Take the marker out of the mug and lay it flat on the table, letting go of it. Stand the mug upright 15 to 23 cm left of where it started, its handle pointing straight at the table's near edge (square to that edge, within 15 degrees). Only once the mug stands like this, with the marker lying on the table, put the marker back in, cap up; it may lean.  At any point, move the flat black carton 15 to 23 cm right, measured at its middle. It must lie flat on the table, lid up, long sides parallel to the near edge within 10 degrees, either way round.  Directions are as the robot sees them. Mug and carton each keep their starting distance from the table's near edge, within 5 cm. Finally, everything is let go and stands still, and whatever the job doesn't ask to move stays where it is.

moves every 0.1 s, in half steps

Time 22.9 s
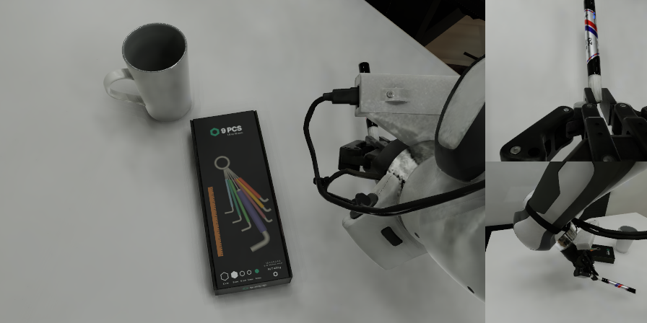C564 R546633324499575567600503498014e590512367

R515574476505506493490
R513556482501506492490
R513538483498506493490
R511526487497506492490
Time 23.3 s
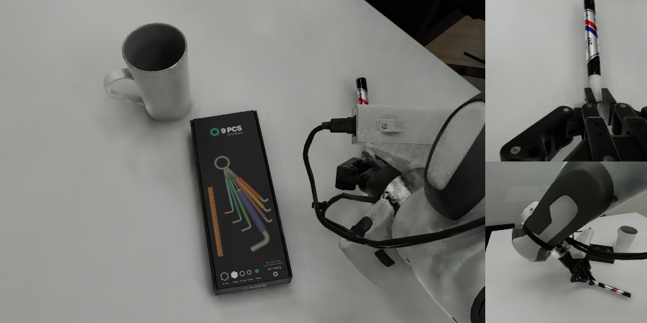C564 R546640323499573568600504498014e589520365

R512520490497506490490
R514518490497506490490
R515518493497506490490
R515520493499506491490
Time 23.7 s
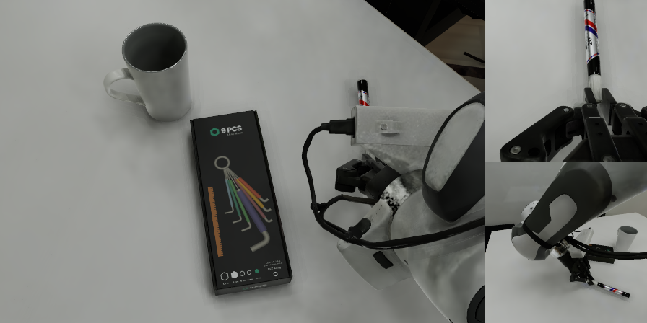C564 R546640322500574568600502497014e589521365

R512520496498504493490
R506516496
R503508497
hold
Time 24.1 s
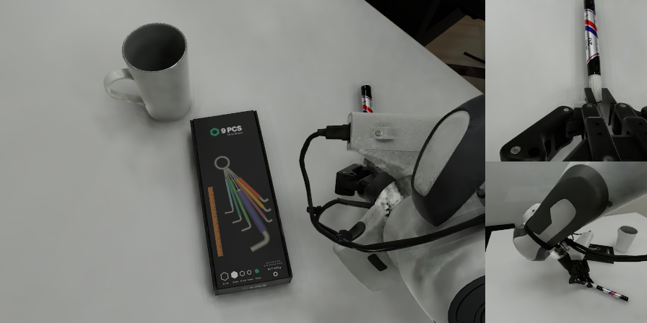C564 R547642322503574567600500495014e587523365

hold
R500496500
R501496503
R501496503
R501496503
R501496503
R501498503
R501498503
R501498503
R501498503
R501498503
R501498503
R501498503
R501498503
R501498503
R499498504
R499496504
R499496504
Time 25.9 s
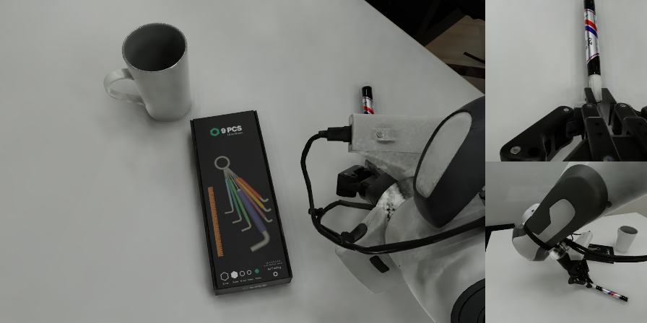C564 R548642322503574567600500495014e587523365

R497496501
hold
hold
hold
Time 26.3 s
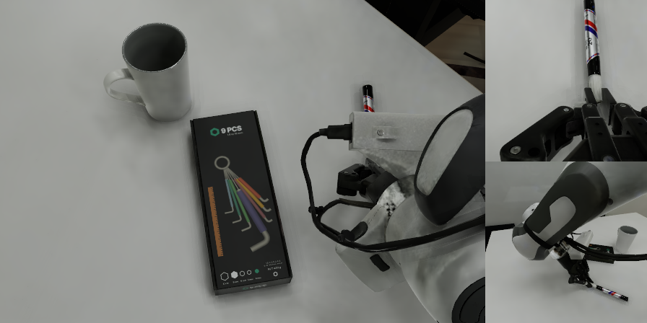C564 R548642322504574567600500495014e587522365

hold
hold
R498502499500500500522
R498502499500500500522
R498502499500500500522
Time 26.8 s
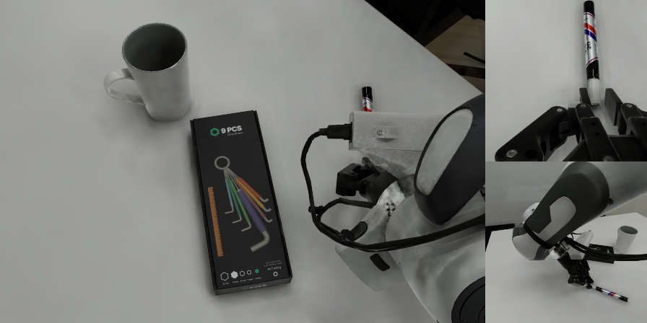C564 R548642322504574567600500495028e587522365

R498502499500500500512
hold
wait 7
R496478499
R496454499
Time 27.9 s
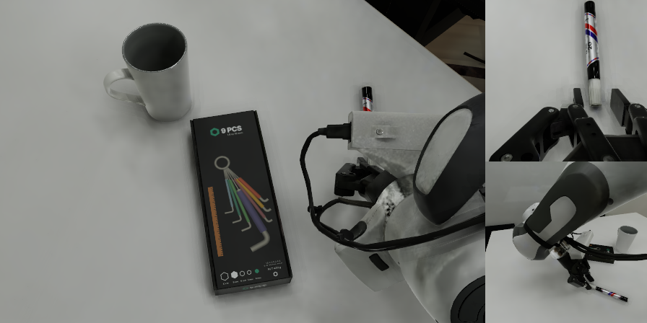C564 R547641322503574567600500495036e587521365

R466436489489520502511
R438422483480538503511
R397430474466566506517
R365444466455588511509
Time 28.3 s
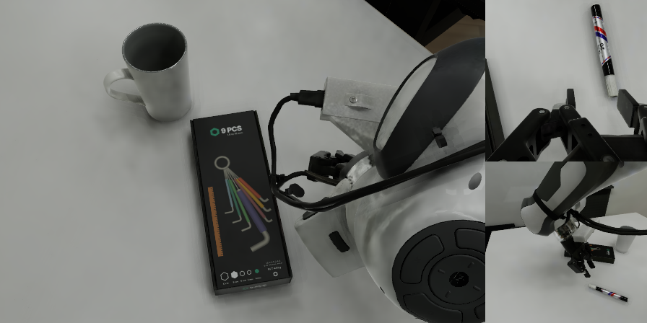C564 R537632319512581558598501478052e582517368

R343464458451600518516
R336478453450606524510
R340488448454606532516
R345494441460606538509
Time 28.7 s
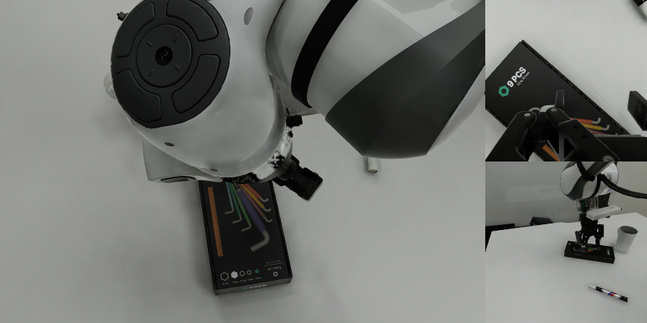C564 R509628313522594525574500432072e569513376

R357504442467602541515
R365510445474598541508
R387530453481584538511
R402548461487572534505
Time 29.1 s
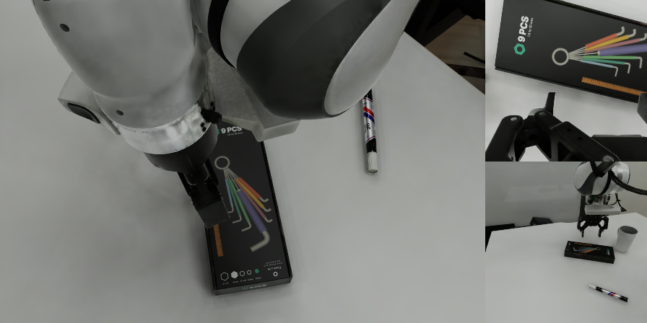C564 R488628307509600504536500407086e565514377

R433562468492550522505
R455566472494534515500
R473550475496520509500
R482530478498514506500
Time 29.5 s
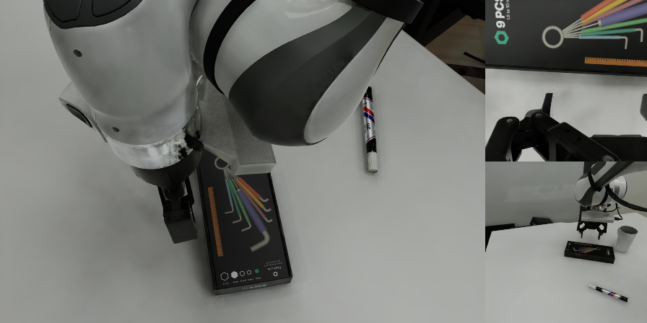C564 R482635306502600501522501402088e564519376

R486514482498510506500
R487506482497508503500
R489504485497508503500
R492506486497508503500
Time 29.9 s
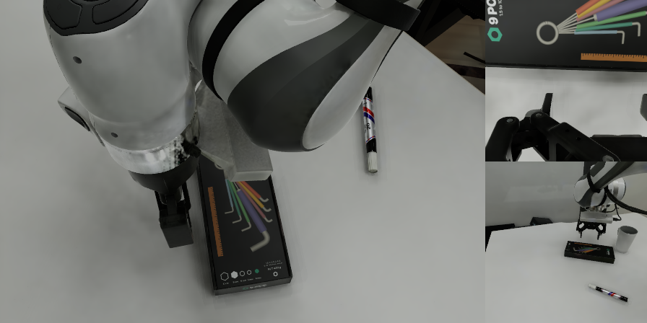C564 R481635305501600501520500402088e564521376

R493508489499506502500
R496508494
R497506497
hold
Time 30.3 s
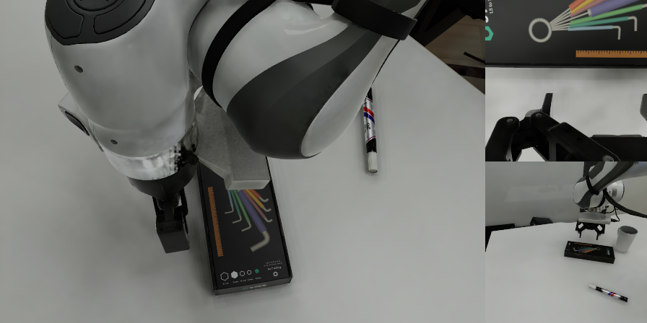C564 R481637304500600500518500402088e564523376

hold
hold
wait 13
R504514501
R504528501
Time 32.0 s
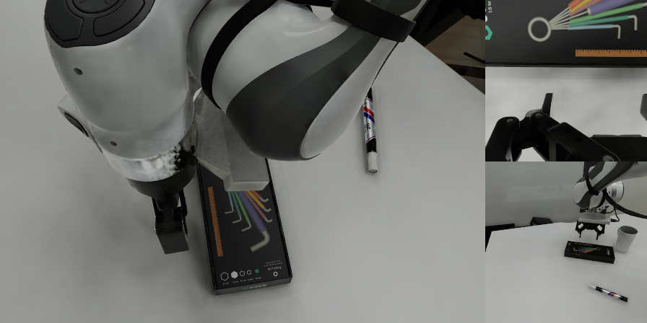C564 R481637304500600501518500402088e563524375

R504544501
R504556500
R508550497
R512540492
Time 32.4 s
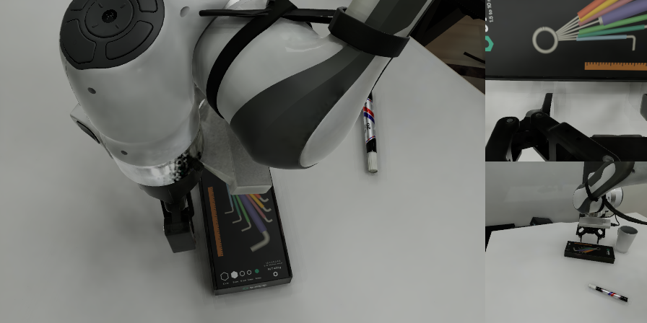C564 R482642306502600503518502402088e564525375

R516522487494498504500
R519510488494500504500
R540504496495500502500
R559498503
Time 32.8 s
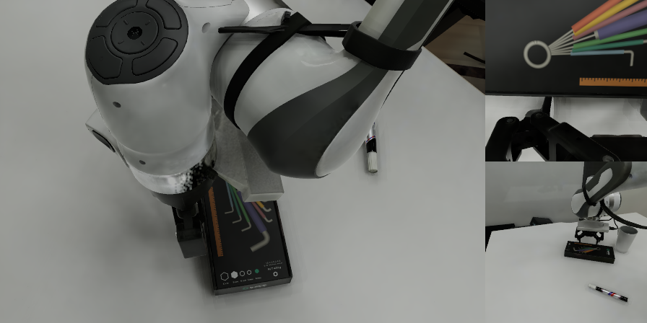C564 R486645305501600502518502402088e565525374

R564498507
R565500509
R550500508
R537500505
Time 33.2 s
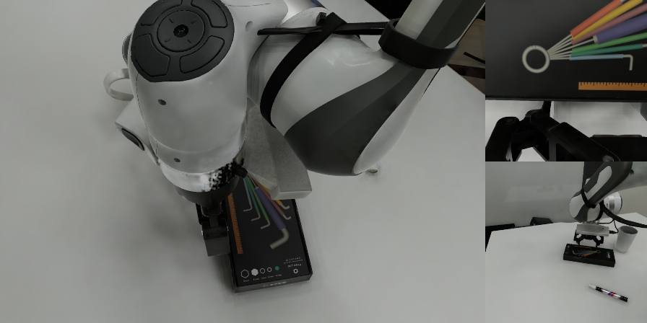C564 R492645306500600502518502402088e569520373

R506492500
R483484494
R478452492494500500500
R476424491
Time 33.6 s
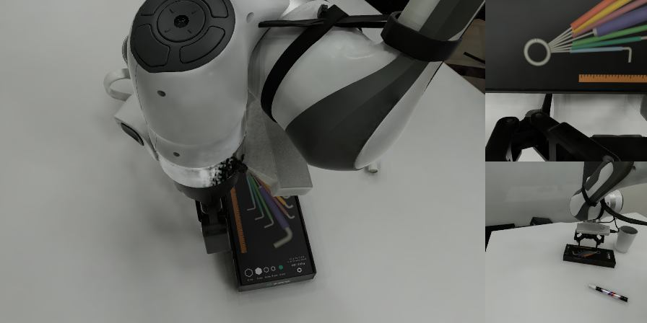C564 R491643306500600501518501402088e569518373

R497406475496474499500
R519402462499448497500
R542418445501420498491
R557438434501404498491
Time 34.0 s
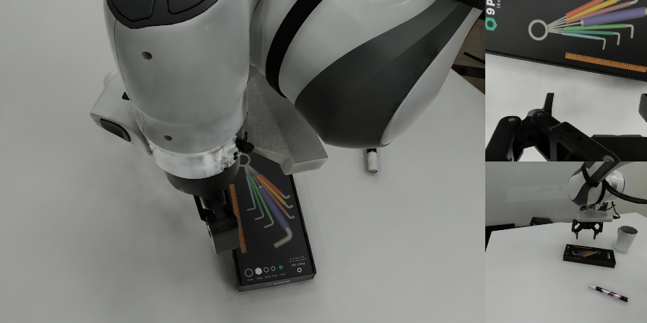C564 R493629300500600501541500409083e570512375

R564462428500394500488
R562480425500390500495
R558496426498388499491
R554504424498388499494
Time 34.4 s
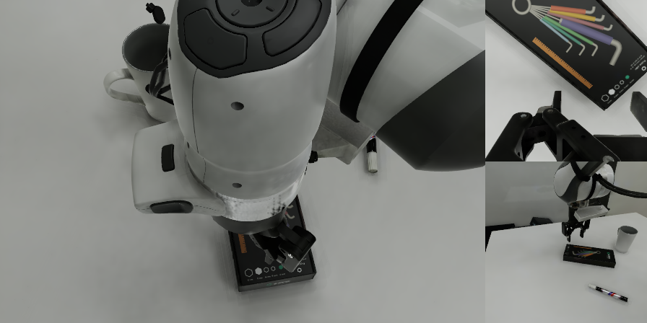C564 R504626289501600501582500443071e572511374

R549518422498390499491
R542534422497390501495
R532546427497402501493
R523552434497414501500
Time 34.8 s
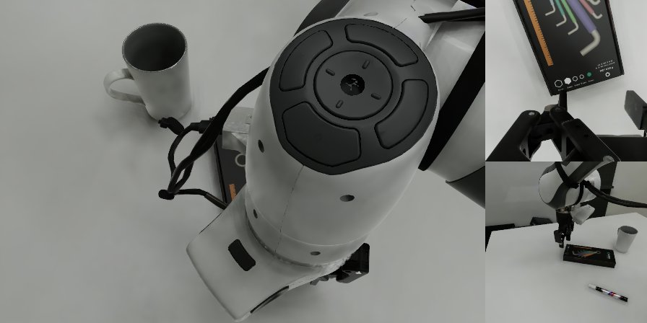C564 R514629280500600502600500491061e573515372

R510546446497434501500
R501536453496450500500
R491522467496468499500
R486510475496480499500
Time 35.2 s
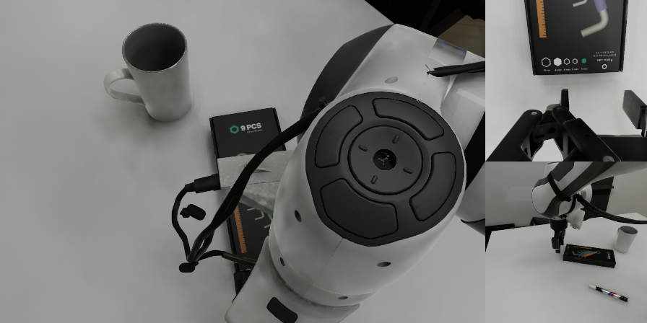C564 R518634276500600502599500514060e573521370

R482504480496488500500
R483500483496492500500
R487502484496494500500
R489502485496494500500
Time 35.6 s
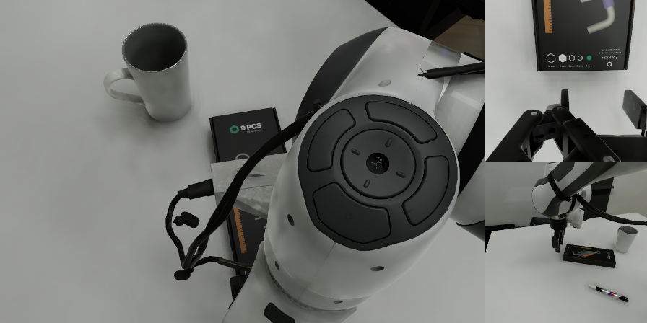C564 R517634275500600502599500516060e572523371

R490504488496494499500
R491504490
R496502494
R500502496
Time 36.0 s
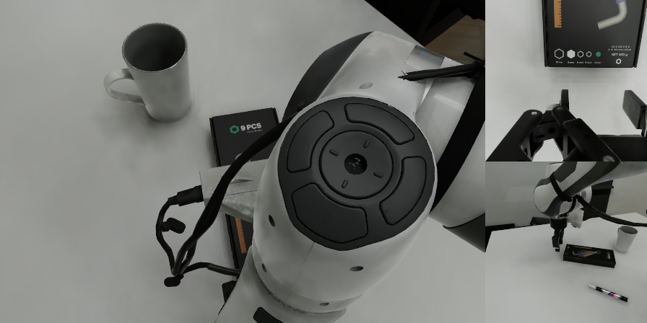C564 R515634274501600500598499518060e570525371

R503500497
R504498500
hold
hold
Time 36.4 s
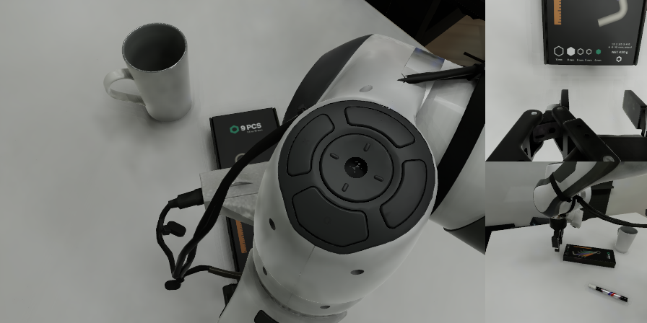C564 R515634273501600500598499519060e570526371

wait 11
R497516503
R494534504
R490548505
R488560504
R485548507
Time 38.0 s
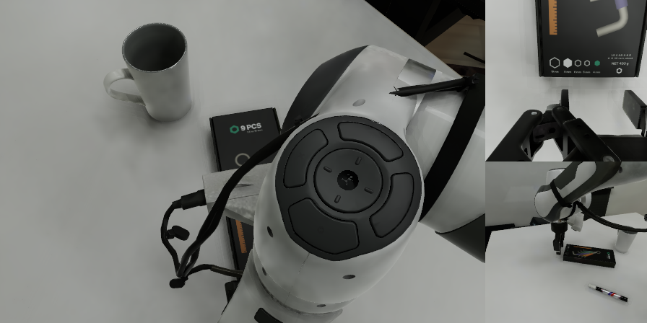C564 R516639276502600503598498518060e570527371

R483532506
R477512517494500504500
R475502533494502504500
R472496562495502502500
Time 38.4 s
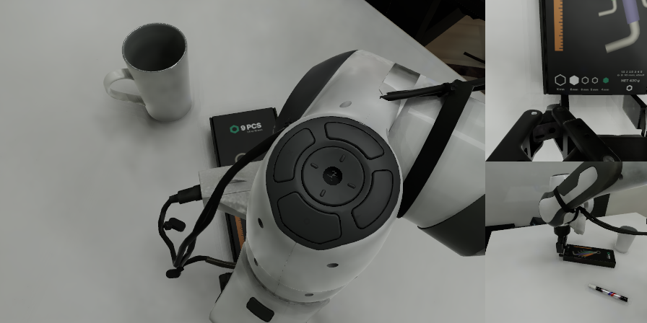C564 R513642279500600502598500518060e570526371

R474490586496504500500
R476490609
R478490622496504499500
R485490625
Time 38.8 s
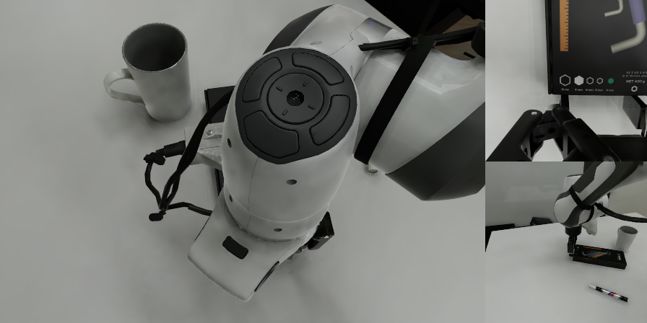C564 R508642292499600502599501515060e567517375

R493490626
R498490623
R499490621
R500492618
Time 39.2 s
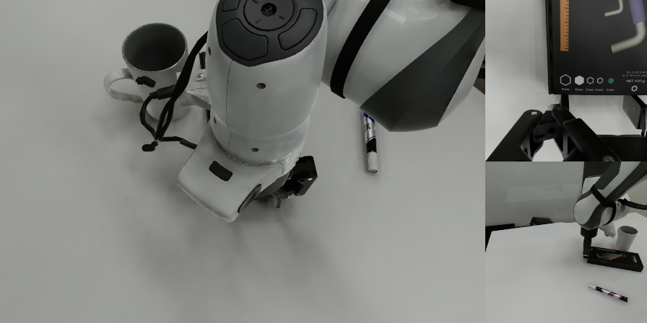C564 R505642309499600502599500515060e566506381

R499494615
R499498598
R502502580
R506500547
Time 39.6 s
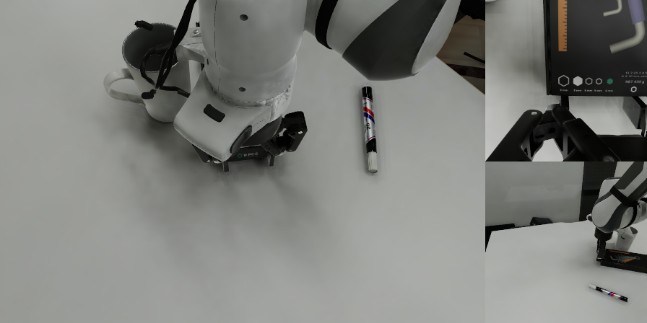C564 R504643324500600503599500515060e564500386

R507498520
R507496503494500500500
R507494494494500500500
R507496494494500500500
